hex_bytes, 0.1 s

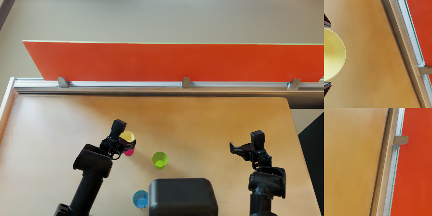R 391 1163 499, -22 56 80, 96 -2 28, 107. L -137 1176 506, 35 71 61, 87 0 -49, 77. Camera 1337, 2 87 49, 100 -2 0

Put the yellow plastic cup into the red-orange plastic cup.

8008008008008008000007CA80282D800800800709
